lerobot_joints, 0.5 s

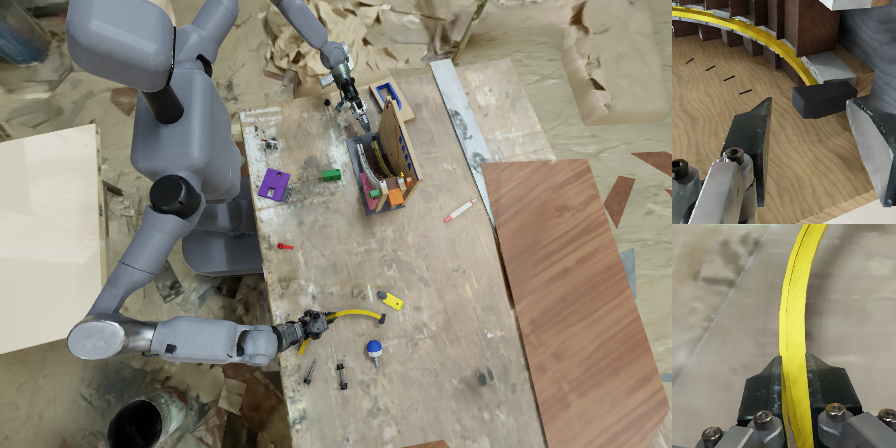R joints -149 28 98 104 63 -18 -27, 379 -542 33, 70 18 -69, 27 -96 2, 13. L joints -54 -45 129 -90 18 -24 -38, 560 136 78, 39 -83 -39, -6 40 -91, 39. Camera 379 -507 1088, 3 26 -96, 100 -8 1
{"right_j1.pos": -148.7, "right_j2.pos": 28.2, "right_j3.pos": 98.1, "right_j4.pos": 103.6, "right_j5.pos": 63.4, "right_j6.pos": -18.2, "right_j7.pos": -26.7, "right_grip.pos": 15, "left_j1.pos": -54.3, "left_j2.pos": -44.8, "left_j3.pos": 128.5, "left_j4.pos": -90.0, "left_j5.pos": 18.2, "left_j6.pos": -24.2, "left_j7.pos": -37.9, "left_grip.pos": 44}

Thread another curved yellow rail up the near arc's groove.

{"right_j1.pos": -149.0, "right_j2.pos": 27.9, "right_j3.pos": 98.7, "right_j4.pos": 107.8, "right_j5.pos": 56.1, "right_j6.pos": -12.4, "right_j7.pos": -33.2, "right_grip.pos": 0, "left_j1.pos": -63.3, "left_j2.pos": -47.6, "left_j3.pos": 126.6, "left_j4.pos": -103.1, "left_j5.pos": -1.5, "left_j6.pos": -23.5, "left_j7.pos": -19.1, "left_grip.pos": 63}
